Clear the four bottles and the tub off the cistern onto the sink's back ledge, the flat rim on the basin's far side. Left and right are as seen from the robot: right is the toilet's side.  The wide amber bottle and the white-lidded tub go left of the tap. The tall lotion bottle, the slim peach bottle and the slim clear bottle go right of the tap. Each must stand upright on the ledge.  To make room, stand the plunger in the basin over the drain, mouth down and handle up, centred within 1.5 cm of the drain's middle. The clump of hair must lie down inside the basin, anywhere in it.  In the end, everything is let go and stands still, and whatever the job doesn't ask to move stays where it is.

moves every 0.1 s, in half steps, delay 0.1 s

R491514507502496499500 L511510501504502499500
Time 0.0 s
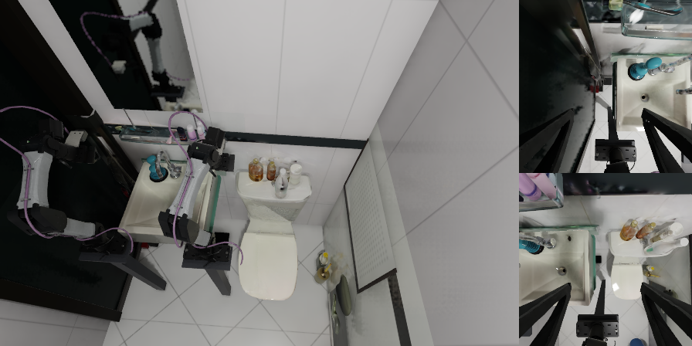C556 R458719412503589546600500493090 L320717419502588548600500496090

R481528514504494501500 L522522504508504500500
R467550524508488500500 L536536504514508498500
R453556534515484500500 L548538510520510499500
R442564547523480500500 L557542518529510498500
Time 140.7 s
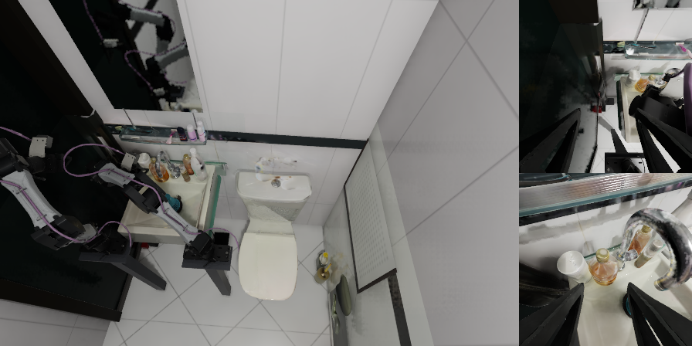C556 R362750430536558573590500456056 L307700405505567574600499494072

hold
hold
hold
hold
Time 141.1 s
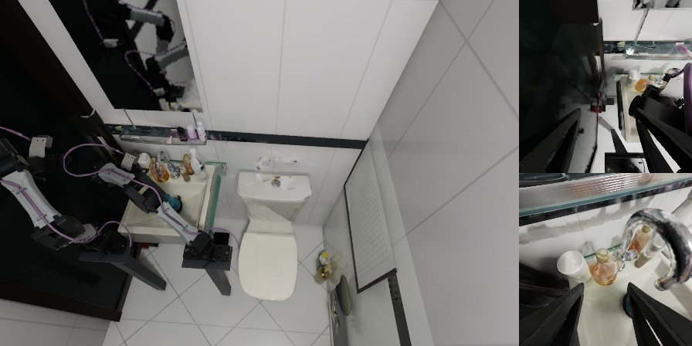C556 R362750430536558573590500456056 L307700405505567574600499494072

done
